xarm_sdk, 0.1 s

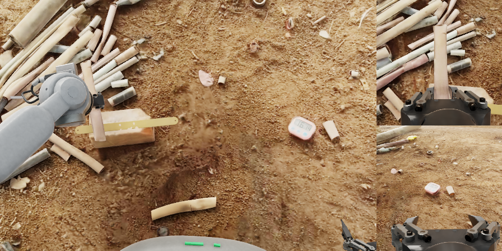R 289 -354 215, 77 18 -61, 23 -97 1, 97. L 517 333 153, 29 6 -96, 32 -95 4, 28. Camera 125 35 1239, 32 3 -95, 11 -99 0
right.set_servo_cartesian([288.7, -353.6, 214.6, 179.5, -52.6, 13.9])
right.set_gripper_position(850)
left.set_servo_cartesian([517.4, 332.8, 152.7, 177.5, -17.0, 19.5])
left.set_gripper_position(247)

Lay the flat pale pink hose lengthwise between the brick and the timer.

left.set_servo_cartesian([515.3, 260.8, 155.8, 177.2, -16.4, 16.1])
left.set_gripper_position(0)
